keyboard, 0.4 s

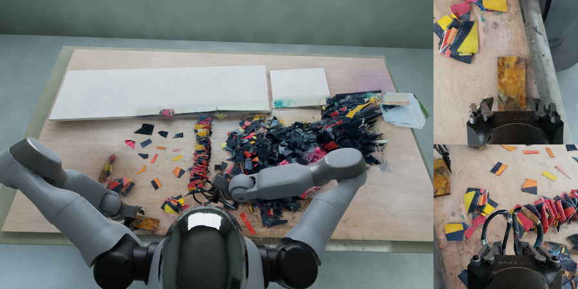R -18 1129 319, -43 88 19, 41 1 91, 32. L -334 1213 209, 20 98 -4, -20 0 -98, 67. Camera 1230, 2 89 46, 100 -2 0

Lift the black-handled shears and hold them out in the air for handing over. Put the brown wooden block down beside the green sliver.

R> a25 w8 e2 x32
